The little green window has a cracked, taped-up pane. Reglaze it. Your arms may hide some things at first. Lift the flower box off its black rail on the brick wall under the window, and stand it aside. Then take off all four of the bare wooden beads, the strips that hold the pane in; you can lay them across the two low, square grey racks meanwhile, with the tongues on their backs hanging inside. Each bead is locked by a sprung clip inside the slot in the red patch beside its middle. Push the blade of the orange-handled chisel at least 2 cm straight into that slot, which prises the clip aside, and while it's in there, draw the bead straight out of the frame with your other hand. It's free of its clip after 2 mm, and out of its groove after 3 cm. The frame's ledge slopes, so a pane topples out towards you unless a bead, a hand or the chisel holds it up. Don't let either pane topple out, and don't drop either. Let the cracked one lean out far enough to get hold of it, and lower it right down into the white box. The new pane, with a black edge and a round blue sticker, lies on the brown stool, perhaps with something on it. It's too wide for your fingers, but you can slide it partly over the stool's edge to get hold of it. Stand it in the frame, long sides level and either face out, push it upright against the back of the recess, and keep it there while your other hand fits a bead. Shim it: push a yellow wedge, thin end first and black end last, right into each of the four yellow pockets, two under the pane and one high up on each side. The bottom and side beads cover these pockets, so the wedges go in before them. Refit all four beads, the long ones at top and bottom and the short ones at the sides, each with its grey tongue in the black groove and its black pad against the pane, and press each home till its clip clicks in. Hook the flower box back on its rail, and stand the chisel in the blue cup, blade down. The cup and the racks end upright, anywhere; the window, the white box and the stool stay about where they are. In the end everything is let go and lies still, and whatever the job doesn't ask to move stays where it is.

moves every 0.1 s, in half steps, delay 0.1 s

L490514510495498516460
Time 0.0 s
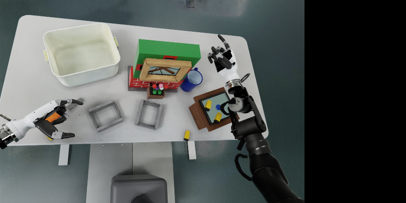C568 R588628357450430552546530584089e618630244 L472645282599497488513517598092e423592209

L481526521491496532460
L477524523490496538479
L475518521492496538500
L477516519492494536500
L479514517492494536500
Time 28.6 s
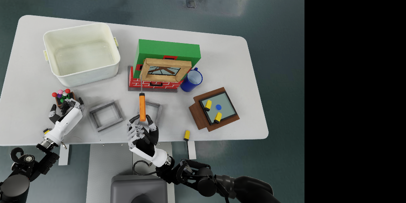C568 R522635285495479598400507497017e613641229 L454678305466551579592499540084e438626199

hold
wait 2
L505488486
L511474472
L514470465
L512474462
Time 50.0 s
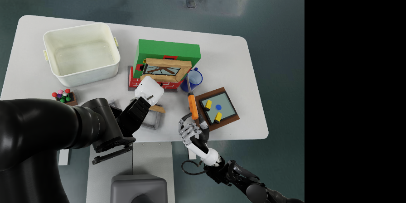C568 R563630288496488599400508497017e644630211 L532655305524597497556488582031e475560260

R498500498504500500490 L522466507523526517500
Re492508492 L522468507523526519500
Re494508492 L520468509523526519500
L522464511525524519500
L521462513525522521500
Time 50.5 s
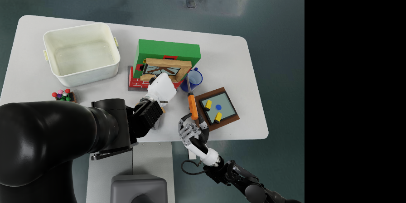C568 R563630287496487599400508497017e644631210 L537646308510598515575483564031e482553258

L523462513527522521500
L523458517529520519500
L525460515529520519500e516488491
L525460517529520517500e510492494
L523464521529516515500
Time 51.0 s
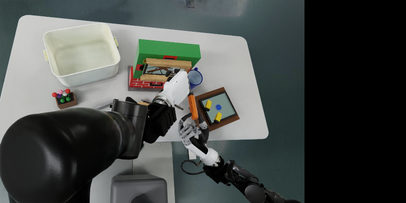C568 R563630288496486599400508497017e644631210 L543636312498592538589484544031e489548255

L527468521531516517500
L533476517531520519500e512510507
L533484517529518519500e499518512
L511496513516508509500
L514502509512508509500
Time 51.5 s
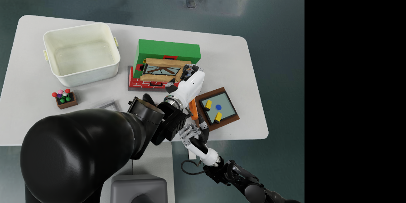C568 R563630287496486599400508497017e644631210 L550629317493578562596489526031e492549255

L520502511515510513500
L522502509515512513500e491524516
L512504505508506506500e479524517
L502506508506502506500
L504504508508504506500
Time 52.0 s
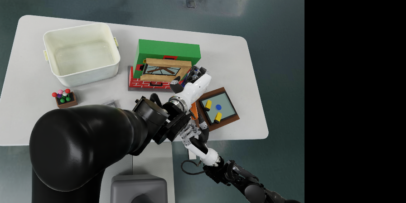C568 R563630287496486599400508497017e644631210 L554629319492571570598494517031e492554258

L510504504508506506500e485522511
L510506504508506506500e479526515
Re496506492 L500510508506502506500
Re494506492 L504506506506504506500
L506502502504504504500e484520509
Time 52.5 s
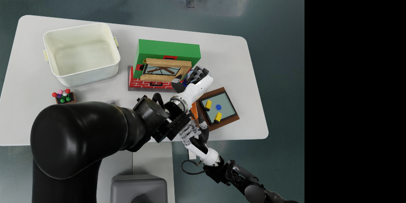C568 R562630287496486599400508497017e643632210 L556629320491565575599499512031e490557260

L504502500e480520509
L492506506
L496502502
hold
hold
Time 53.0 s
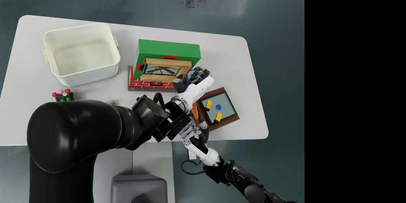C568 R563630287496486599400508497017e643632209 L557630321491564576599500511031e488560261

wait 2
R502502504 L499504514
R502502508498500500490 L499508526
R502500508 L497510524e481530511
R499500512 L499506516e475530511
R499502516 L489508518
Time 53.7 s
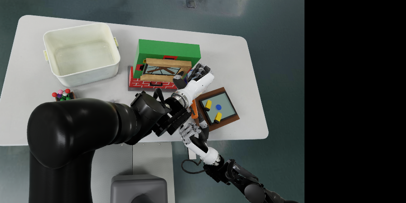C568 R563630289496487599400508497017e643632210 L557630324492564577599500510031e487562262

R499498516 L495504516
R499498512 L500500510
R500498510 L500500508e490514504
R500500510 L500502508e490516504
R499500512 L493504512
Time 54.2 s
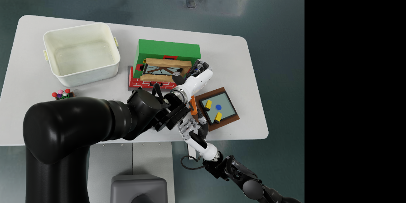C568 R563631292496487599400509497017e642633212 L557630327492564577599500511031e484565263

R500500510 L498502508
R500498506
hold
hold
hold
R500496502502498502490 L500500502500498500466
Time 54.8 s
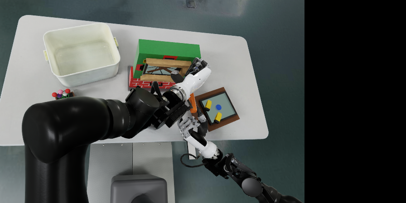C568 R563631293496487599400508497017e641633213 L556631329491564576599500511031e484566263

R500496504 L500500502502498500466
L500500500500500500485
L500500500500500500485
L500500500500500500485
hold
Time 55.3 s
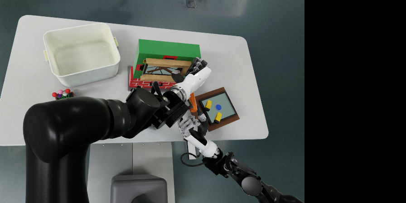C568 R563631294495486599400508496017e641633214 L556631329491564576599500512019e484566263

R498500506
R497502514
R499502518
R499502518
R499502516
R499500514
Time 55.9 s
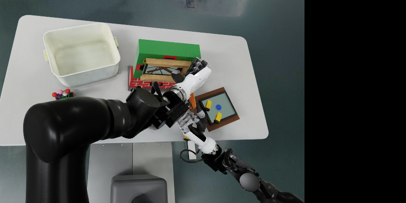C568 R562631297495486599400508496017e640634216 L556631329491564576599500512019e484566263

R499500512
R499502512e490508500
R501502512e488508497
R500502510
R500502506
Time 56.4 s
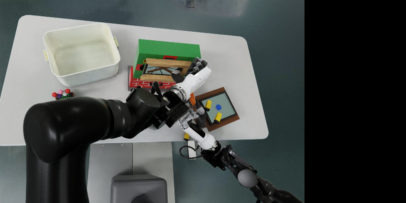C568 R562632300495486599400507496017e638635216 L556631329491564576599500512019e484566263

hold
hold
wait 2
L500500496
L500500492
L501500488
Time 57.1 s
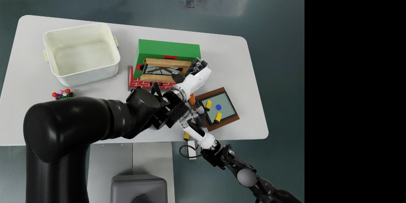C568 R562632301495486599400508496017e638635217 L556631328491564577599500512019e484566263

L501500484
R503498482 L501500476
R504494464 L501500468
R506494444 L504500462
R511492432 L504500458e482510501
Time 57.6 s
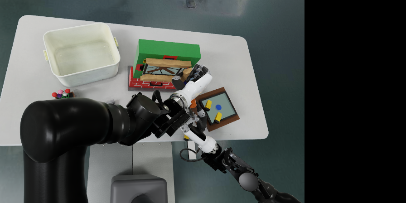C568 R562630296495485599400507496017e639634214 L557631323491564577599500512019e483565263

R508496446 L501500470e480514503
R510498456e514492459 L495506484
R514496455e514490459 L499502486
R516498449 L500498490
R518496449
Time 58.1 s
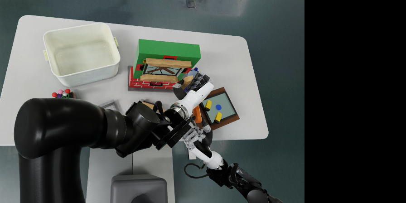C568 R565629283495486599400508497017e644631203 L557631316491564577599500512019e481567263

R540498464
R561500481 Le490510502
R552502490 Le490510502
R522504493 L488512495486492491490
R504502494 L482516489475488485490
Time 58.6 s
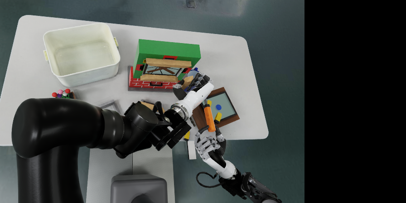C568 R576628278496486599400508497017e650625197 L557631316491565575599499513019e479568263

L481516487471486481490
L477516487469484481490
L477516487471484481490e452536498
L476516489471484481490e450544496
L470528489469482481490
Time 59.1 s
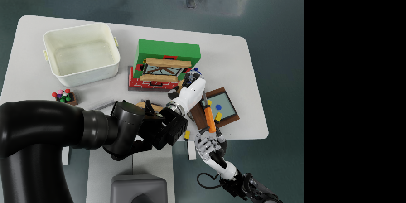C568 R576628277496487599400508497017e651624196 L552635312495584555595488527019e471573263

Re494504492 L470526489471480481490
Re494504492 L474522489473482481490
Re494506492 L474522489473482481490
Re494506492 L472522489473480481490e461544486
Re494506492 L472524489473480481490e461548484
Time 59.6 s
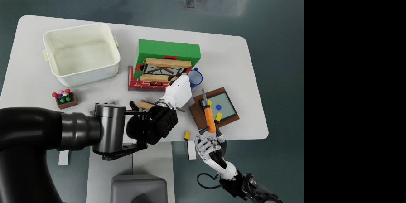C568 R576628277496487599400508497017e651624196 L546641309504595531586481547019e462580261

Re494506492 L467534487471478481490
Re494506492 L471528487473478479490
Re494506492 L473524487475478479490
Re494506492 L471524485477478481490
Re494506492 L471524485477478481490
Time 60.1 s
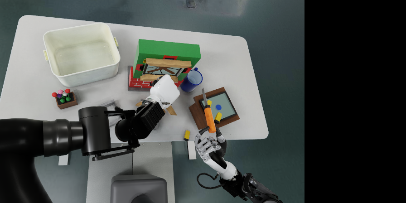C568 R576628277496487599400508497017e651624196 L539648305518598509571481568019e454589257

Re494506492 L473524483477476479490e467542473
Re494506492 L473524483477476479490e469544471
Re494506492 L473532479475476481490
Re494506492 L475526483477474481490
Re494506492 L477524483479474481490
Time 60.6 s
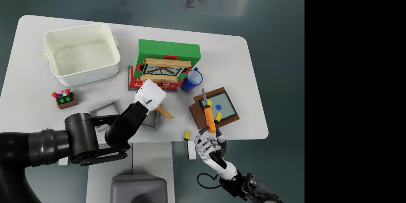C568 R576628277496487599400508497017e651624196 L533654300536593494551486585019e448597252

Re494506492 L477526483479474481490
Re494506492 L477528483479474481490
Re494506492 L479528485479474481490
Re494506492 L479528485479474481490
Re494506492 L481528487481474483490
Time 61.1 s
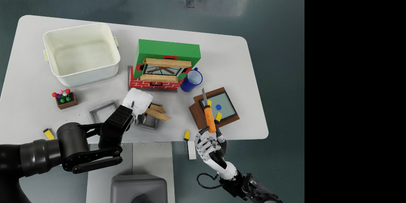C568 R576628277496487599400508497017e651624196 L528661296554583486528498596019e444602246

Re494506492 L480528489483476485490
Re494506492 L488528499492486492490
Re494506492 L494530504
Re494506492 L500528502
Re494506492 L502514502
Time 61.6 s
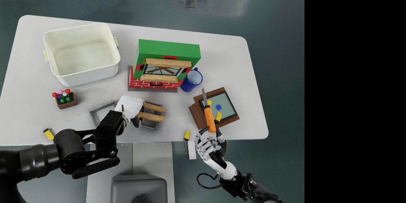C568 R576628277496487599400508497017e651624196 L525669294562577486514507599019e443605244

Re494506492 L502510502
Re494506492 L502512502
Re494506492 L502514502e504496506
Re494506492 L502510504e504494508
Re494506492 L504500510
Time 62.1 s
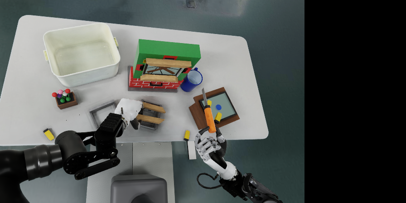C568 R576628277496487599400508497017e651624196 L525674293562577485514508599019e444606244

Re494506492 L502504506
Re494506492 L502508502
Re494506492 L502508502
Re494506492 L504502502
Re494506492 L502498502
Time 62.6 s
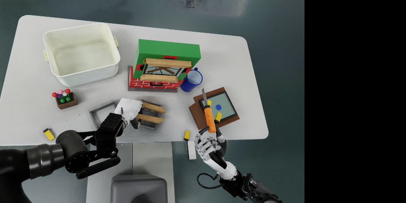C568 R576628277496487599400508497017e651624196 L525675294562577486514507599019e444606245

Re494506492
Re494506492 L502498502
Re494506492 L502498502
Re494506492 Le500492504
R500500500500500500490 L500498502500502500522
L500496504500502500522e498504496
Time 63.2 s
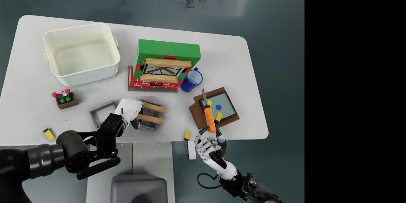C568 R576628277496487599400508497017e651624196 L526675294562577486515506599019e444606245

L498500502500500500513e498506494
L496508494
hold
L502496504
hold
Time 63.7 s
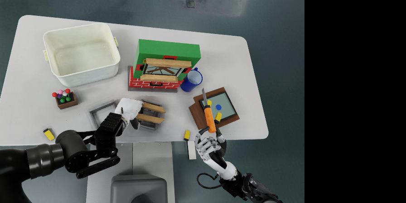C568 R576628277496487599400508497017e651624196 L525675294562577486515506599030e444606245

hold
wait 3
R486508501501498484490 L500474500498498498500
R474518505503494470490 L500446500496494496500
R472518509506494464490 L498450508489486487500
R474520511506494464490 L500472510481482481500
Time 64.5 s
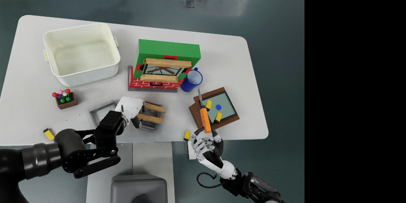C568 R572631277492487599403522495017e652623198 L526669294566574485512509599031e443604245

R475520511505494466490 L497484514479478479500e496484502
R477520511508494464490 L497486514479476479500e498482506
R477518511508492464490 L497480524483476481500
R475518511508492464490 L497482522481476481500
R475518511510494464490 L497488518479476481500
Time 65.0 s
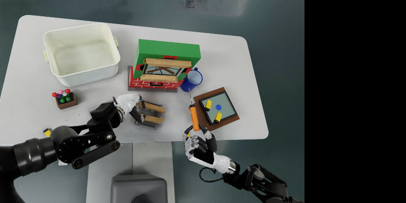C568 R565637280481486597416553491017e654620204 L527664297581557487496528596031e442602245

R474518509507494466490 L499492518479476481500e502484508
R474518507507494466490 L501492518479476479500e503478512
R474516507509492466490 L501482528481476481500
R474516507507492466490 L499488524479476481500
R474516509507494466490 L503492518479476481500
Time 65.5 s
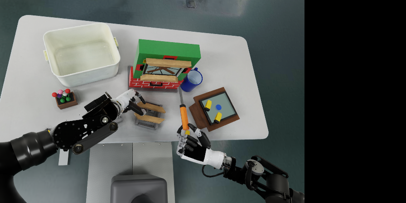C568 R559643281471489595438578490017e654620212 L527661301592538496483549585031e443600246

R472516509509494466490 L503498516477476481500e506488510
R472516509509494466490 L503496518477476481500e507482512
R472516511511492466490 L503484528483476481500
R472516511511492466490 L503488522481476479500
R473516515509494468490 L501496516479476481500
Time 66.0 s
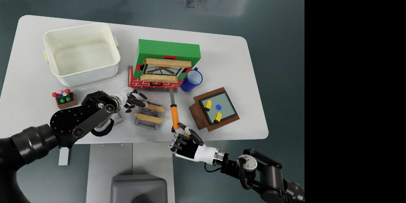C568 R552650283462493592467594493017e650622221 L529658306597521511477569569031e444600247

R471516515511492468490e471494567 L501496518479476481500e506490508
R473516517511492468490e473484571 L503494516479476481500e506484510
R477512523513492469490 L501484526481476481500
R483502515509496484490 L503488520479476481500
R492496506 L501496516479474481500
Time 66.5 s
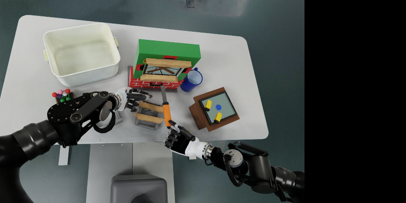C568 R547655286455497589495600500017e643621234 L530656311595507530479585548031e445600248

Re503472524 L503496514479476481500e504498504
Re505466530 L501498512477476481500e506494506
R504494508 L503488520481476481500
R502496506 L505492518479476481500
Re501474522 L503500512479478483500
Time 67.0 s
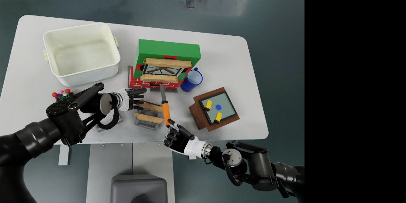C568 R546654286455497589495600501017e643618238 L531653315586497550488596526031e446601249

Re501464530 L504502508483482485500
R504496508 L502502508486486489500e504492506
R504500504 L502504504492492494500e502482510
L499490512496492494500
Re499470522 L499492512492488492500
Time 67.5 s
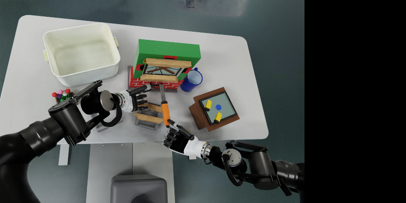C568 R546654286455497589495600501017e643615241 L532653317579495562496599512031e447602249

Re497468526 L500498510488486491500
R500496504 L502502504490490494500
R500500500 Le502490506
Le500488506
L498494506
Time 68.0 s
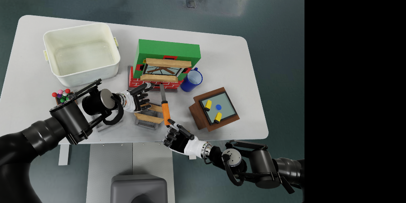C568 R546655286455497589495600501017e643611243 L532653318573496568501600506031e448603250

L498498504
hold
hold
hold
hold
